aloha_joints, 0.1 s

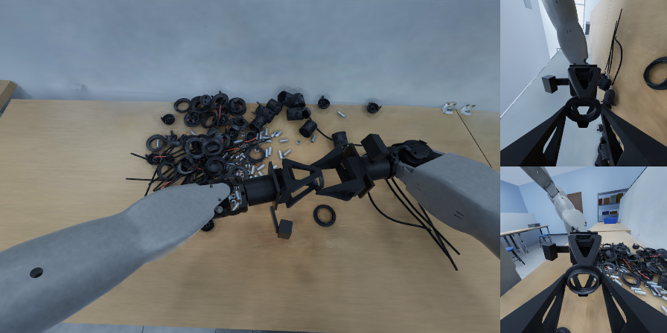R joints -17 -28 46 69 -35 19 79, 434 -2 128, -28 96 -1, 96 28 -9, 55. L joints 18 43 -67 -85 -61 -26 -33, 432 7 129, 28 -96 0, -9 -3 -100, 55. Torso joints -171. Base. Head 0 62. Camera 247 121 573, 42 4 -91, 8 -100 -1
[0.317, 0.752, -1.163, -1.492, -1.058, -0.450, -0.572, 0.61, -0.302, -0.486, 0.798, 1.201, -0.617, 0.334, 1.379, 0.61, -0.171, 0.000, 0.000, 0.000, 0.000, 1.089]

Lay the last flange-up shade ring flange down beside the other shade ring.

[0.317, 0.752, -1.163, -1.492, -1.058, -0.450, -0.572, 0.75, -0.302, -0.486, 0.798, 1.201, -0.617, 0.334, 1.379, 0.49, -0.171, 0.000, 0.000, 0.000, 0.000, 1.090]
